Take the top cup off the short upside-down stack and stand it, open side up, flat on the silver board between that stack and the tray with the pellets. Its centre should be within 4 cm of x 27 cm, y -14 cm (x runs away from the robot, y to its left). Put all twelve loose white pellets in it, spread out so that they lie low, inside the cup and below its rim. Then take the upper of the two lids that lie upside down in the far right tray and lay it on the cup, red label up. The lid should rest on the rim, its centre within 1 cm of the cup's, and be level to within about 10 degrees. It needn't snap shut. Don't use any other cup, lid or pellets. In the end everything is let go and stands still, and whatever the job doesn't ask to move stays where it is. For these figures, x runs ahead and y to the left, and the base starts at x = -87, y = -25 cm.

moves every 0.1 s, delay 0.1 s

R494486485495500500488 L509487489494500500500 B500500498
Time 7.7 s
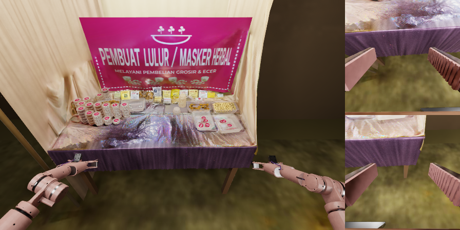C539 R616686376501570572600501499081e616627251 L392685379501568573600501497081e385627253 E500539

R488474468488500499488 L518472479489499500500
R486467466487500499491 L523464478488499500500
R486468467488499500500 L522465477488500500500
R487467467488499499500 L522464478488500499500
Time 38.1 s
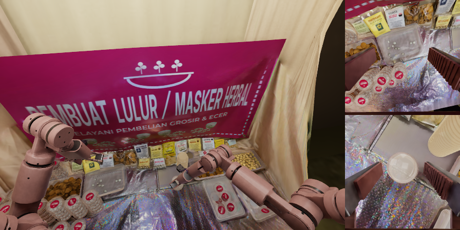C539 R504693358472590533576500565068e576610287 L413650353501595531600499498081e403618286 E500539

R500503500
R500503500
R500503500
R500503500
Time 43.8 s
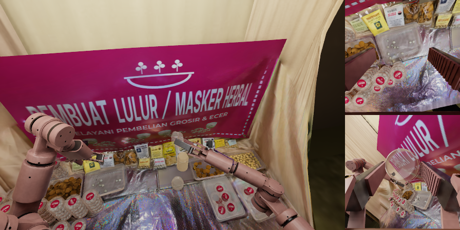C539 R502611352413487547529565571056e599626253 L415652353504596528600497499081e404618287 E500539

L533516499490498485500e511494506
L542515498489497481500e513493505
L552512496487496477500e515492505
L562506494486496473500e516491506
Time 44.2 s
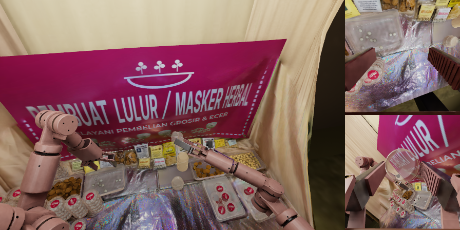C539 R502611352413487547529565571056e599626252 L431658352527595513596473505081e409615289 E500539

L570497493485495469500e518490505
L576485493485494466500e519489504
L578472495484493465500e519489504
L575459497484493464500e519488504
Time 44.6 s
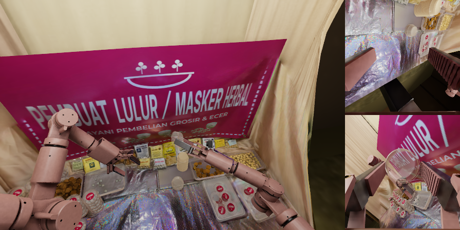C539 R502611352413487547529565571056e599626252 L461655348567574497572435523081e416611290 E500539

L568449501485492463500e519488502
L559443504485492464500e518489501
L548441507486493468500e516489501
L536444509488494472500e515490501
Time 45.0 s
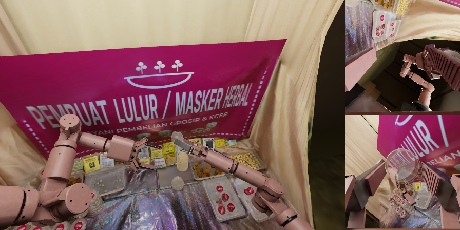C539 R502611352413487547529565571056e599626252 L489633349596528494527416547081e424607291 E500539

L525453509490495476500e512492500
L516464508492496482500e509494500
L508479505495497490500e506496499
L503492502498499497500e503499499
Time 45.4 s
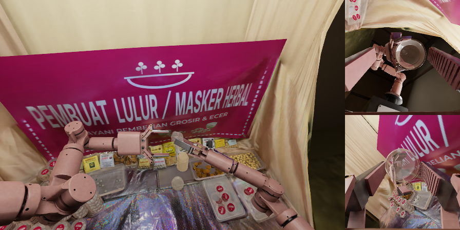C539 R502611352413487547529565571056e599626252 L499615352600497500498419559081e428604291 E500539

hold
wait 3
L501499500
L501498500
L501498500
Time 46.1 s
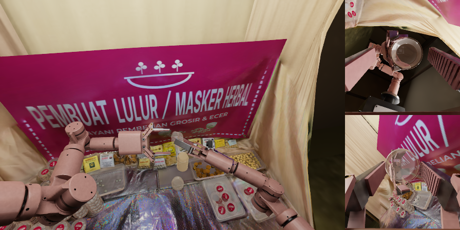C539 R502611352413487547529565571056e599626252 L500614352600496500496420560081e429603291 E500539

L502498500
L502498500
L502497500
L502497500
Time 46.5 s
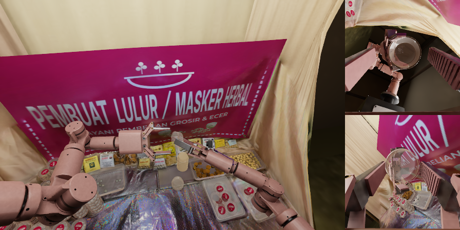C539 R502611352413487547529565571056e599626252 L500613352600495500496420560081e429603291 E500539

L502498499e497504497
L501498499e496505497
L501499499
L502498500
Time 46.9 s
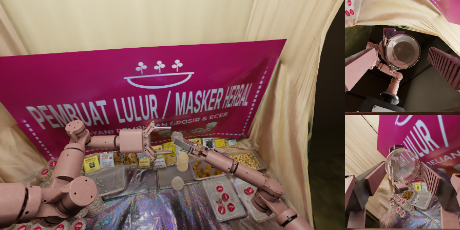C539 R502611352413487547529565571056e599626252 L501612352600495500496420560081e429604290 E500539

L502498500
hold
L501499500
L502499499
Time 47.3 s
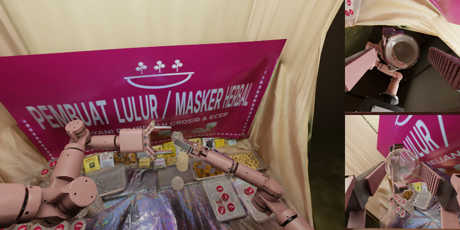C539 R502611352413487547529565571056e599626252 L501611352600495500496420560081e429604290 E500539

L503499499e496505497
L503499499e495506497
L502501498
L502500499
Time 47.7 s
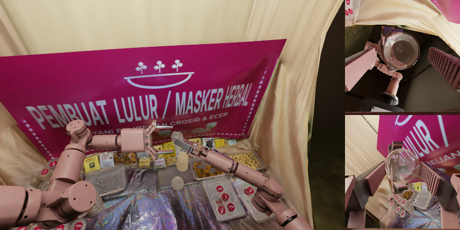C539 R502611352413487547529565571056e599626252 L503610352600495500496420560081e429605289 E500539

L503499500
L503499500
L502499499
L502499499e495505497
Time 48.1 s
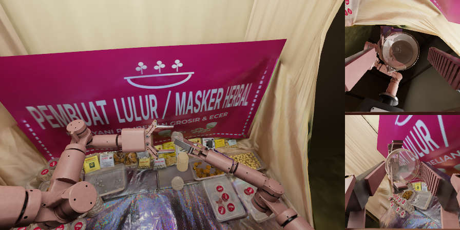C539 R502611352413487547529565571056e599626252 L503610352600495500496420560081e429605289 E500539

L502499500e493507497
L501501499
hold
hold
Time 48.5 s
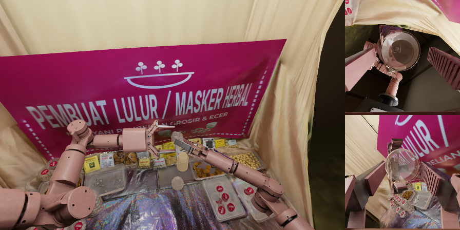C539 R502611352413487547529565571056e599626252 L504610351600495500496420560081e428606288 E500539

hold
L500501500500500500495
L500501500500500500495
L500500500500500500495
L500500500500500500495
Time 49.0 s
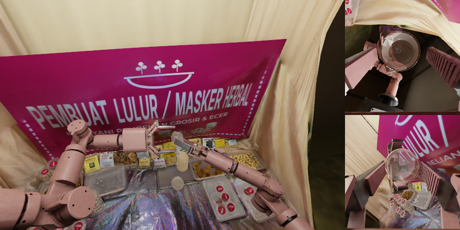C539 R502611352413487547529565571056e599626252 L504610352600495500496420560078e427606288 E500539

L500500500500500500495
L500500500500500500495
L500500500500500499495
L500500500500500499495
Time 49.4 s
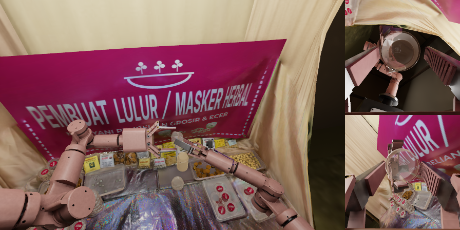C539 R502611352413487547529565571056e599626252 L504610351600495500496420560072e427606288 E500539

L500500500500500500495
L500500500500500500495
L500500500500500500495
L500500500500500500495
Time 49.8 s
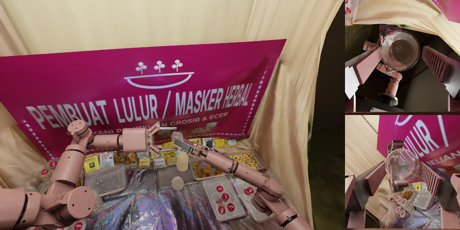C539 R502611352413487547529565571056e599626252 L504610351600495500496420560067e427606288 E500539

L500500500500500500495
L500500500500500500495
L500500500500500500495
L500500500500500500495
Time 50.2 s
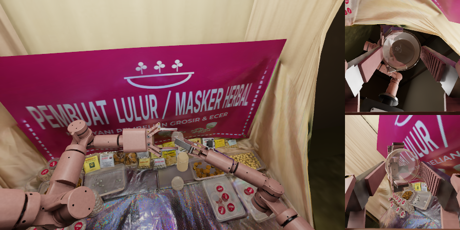C539 R502611352413487547529565571056e599626253 L504610351600495500496420560062e427606288 E500539

L500500500500500500495
L500500500500500500495
L500500500500500500495
L500500500500500500495
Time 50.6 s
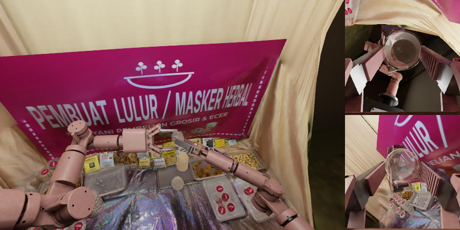C539 R502611352413487548529565571056e599626253 L504610351600495500496420560058e427607288 E500539

L500500500500500500495
L500500500500500500495
L500500500500500500507
hold
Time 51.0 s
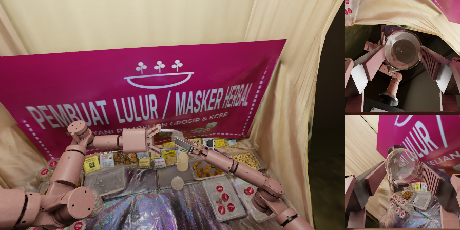C539 R502611352413487548529565571056e599626253 L504610351600495500496420560057e427607288 E500539

hold
hold
R500500500500500500514
R500500500500500500513
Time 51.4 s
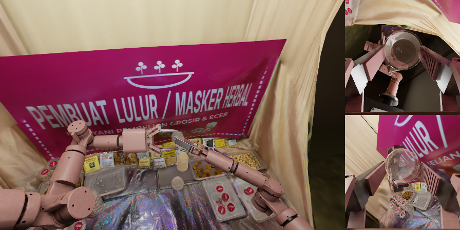C539 R502611352413487548529565571057e599626253 L504610351600495500496420560057e427607288 E500539

R500500500500500500510
hold
hold
hold
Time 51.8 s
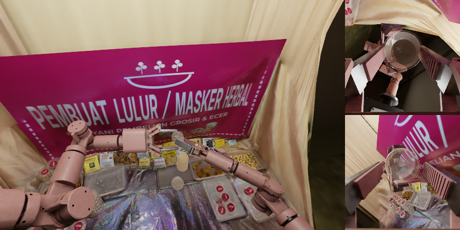C539 R502611352413487548529565571068e600626253 L504610351600495500496420560057e427607288 E500539

hold
R511488498
R521475496
R525472495
R525472494
R525472494
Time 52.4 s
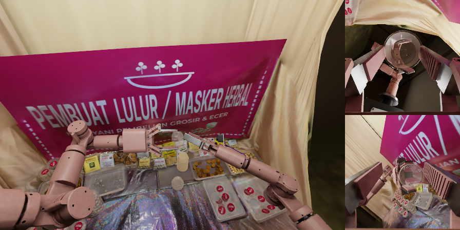C539 R510601350413487547528565570068e609626253 L504610351600495500496420560057e427607288 E500539

R525472495
R515484497
R504496499
hold
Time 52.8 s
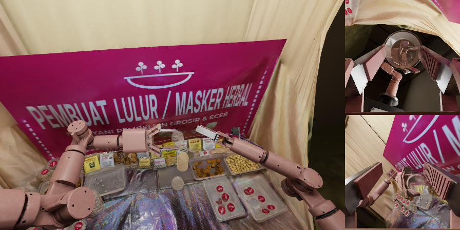C539 R518592348413487547529565571068e618624254 L504610351600495500496420560057e427607288 E500539

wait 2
L501505499502500502500e499500500
L503518498506502507500e496501502
L505536496512504514500e492502505
L503554495518506520500e489504506
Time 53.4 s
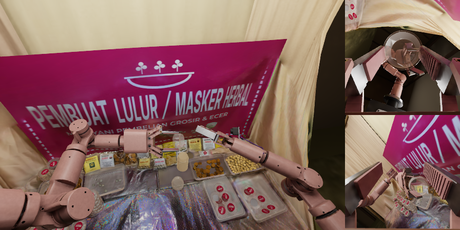C539 R518592348413487547529565571068e618624254 L505615351600502498503416554057e426607289 E500539

L499569493524510525500e486504507
L490580494528514529500e484505508
L478586496531517532500e482505508
L467588499534521533500e482505507
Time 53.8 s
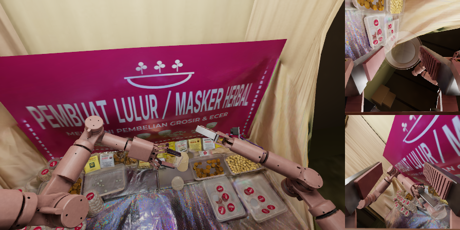C539 R518592348413487547529565571068e618624254 L503646349590542491543411515057e420608293 E500539

L457584503535526532500e483504507
L450575508534530532500e483503508
L447564512531532531500e484502507
L449552515528532528500e486502506
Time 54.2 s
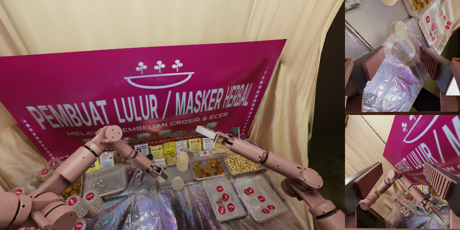C539 R518592348413487547529565571068e618624254 L484680352557582495570449450057e413610296 E500539

L455539517524530524500e488503504
L463528515519526520500e490502502
L474517512513520514500e493502502
L486509506507512508500e496501501
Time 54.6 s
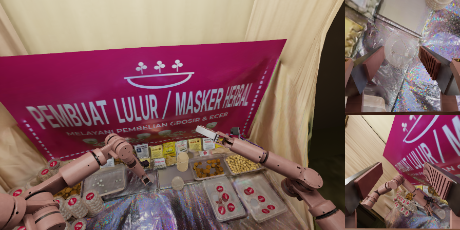C539 R518592348413487547529565571068e618624254 L467695359528596508550493414057e409611298 E500539

L494504502503504503500e498501500
hold
hold
hold
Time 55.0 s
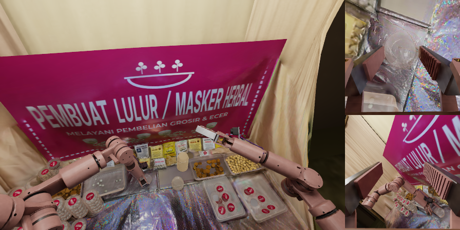C539 R518592348413487547529565571068e618624254 L464697360524596511544499410057e408611298 E500539

hold
L500501500
L500502500
L500502500
L500503500
L500503500
L500503500
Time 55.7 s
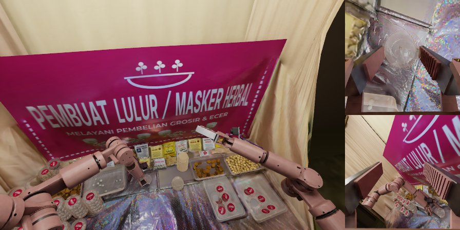C539 R518592348413487547529565571068e618624254 L464698360524596511545499410057e408611298 E500539

L500503500
L500503500
hold
L500501500
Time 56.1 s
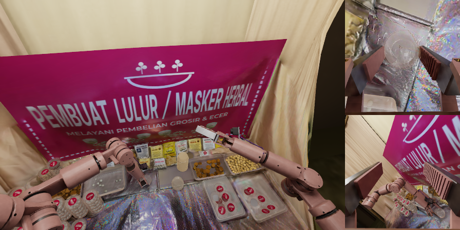C539 R518592348413487547529565571068e618624254 L463700360524597511545499411057e408611298 E500539

L500502500
L500503500
L500503500
L500503500
